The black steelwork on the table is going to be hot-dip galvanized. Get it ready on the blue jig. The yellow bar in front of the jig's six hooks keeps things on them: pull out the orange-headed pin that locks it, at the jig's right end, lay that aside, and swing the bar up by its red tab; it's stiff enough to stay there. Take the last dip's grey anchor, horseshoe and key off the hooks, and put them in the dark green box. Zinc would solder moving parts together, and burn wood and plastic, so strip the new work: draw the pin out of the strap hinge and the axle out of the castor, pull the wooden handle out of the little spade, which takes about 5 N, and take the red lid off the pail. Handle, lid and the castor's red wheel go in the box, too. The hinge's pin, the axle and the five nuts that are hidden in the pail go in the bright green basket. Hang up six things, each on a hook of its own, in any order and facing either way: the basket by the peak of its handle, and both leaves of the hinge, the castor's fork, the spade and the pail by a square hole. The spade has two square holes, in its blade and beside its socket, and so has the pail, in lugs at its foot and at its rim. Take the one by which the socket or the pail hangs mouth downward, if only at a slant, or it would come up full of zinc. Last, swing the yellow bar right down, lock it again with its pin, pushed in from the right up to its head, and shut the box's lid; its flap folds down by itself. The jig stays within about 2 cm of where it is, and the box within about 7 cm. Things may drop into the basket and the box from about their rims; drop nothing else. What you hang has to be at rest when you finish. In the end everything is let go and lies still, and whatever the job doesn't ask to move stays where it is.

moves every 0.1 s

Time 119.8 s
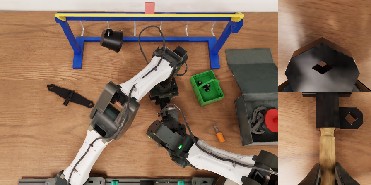C570 R527719292497584555598493516017 L523719318505598482598499518058

R491507477488496516500 L479490524510497495490
R488495490496499511500 L484494509505501501490
R489489497501500506500 L489505499500503507490
R493488501504500498500 L489513496497503513490
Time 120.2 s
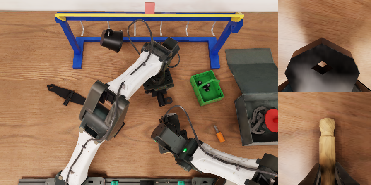C570 R527723285488589543598503521017 L520713325511599490597491524058

R495487502506500492500 L491514500498503518490
R493486504507500492500 L493519504499503518490
R492486506508502494500 L491524504499502518490
R493487507506503501500 L488523507501501511490
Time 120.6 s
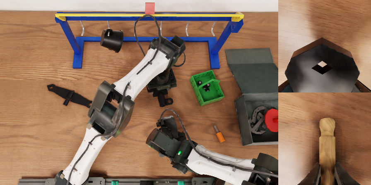C570 R528723282495590544597493525017 L520712325503599487597500523058

R493487507505505507500 L487520510503501504490
R492488506503505513490 L487517509504502499490
R492489503502505517490 L484513502502503496490
R494491500500504514490 L484504503502503496490
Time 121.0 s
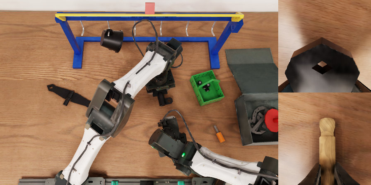C570 R527723282490589545597500523017 L521717327507599490597495523058

R495491498500503510490 L486499503502503498490
R495490500502502503490 L490502500500503505490
R495488502505502498490 L491508497498503512490
R495488504505502497490 L491509500499503512490
